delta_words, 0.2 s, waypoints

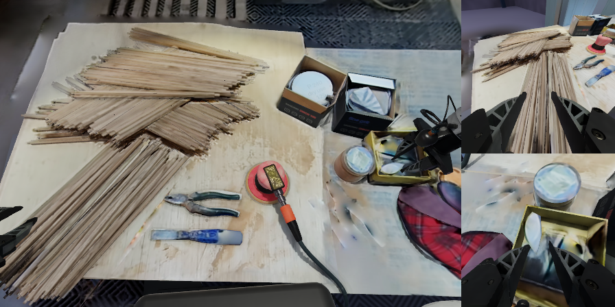R 443 740 288, -38 91 -14, -20 7 98, 39. L -439 639 133, 40 64 65, 85 0 -52, 50. Camera 789, 0 92 39, 100 0 0

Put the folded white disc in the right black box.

R left 6 near 5 tipnear 1 cw 2 tipleft 1 close 3 L right 0 tipaway 0 open 1
